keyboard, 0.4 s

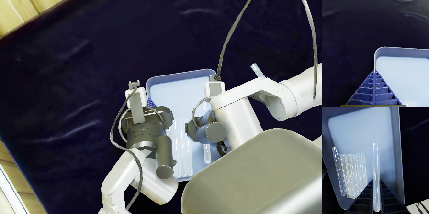R 111 1046 170, -11 98 15, 99 11 3, 14. L -32 1081 260, -1 66 75, 98 -16 15, 2. Camera 1120, 0 98 22, 100 0 0

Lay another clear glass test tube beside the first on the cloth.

R> d44 r7 w35 i1 q9 l1 x14 L> x2
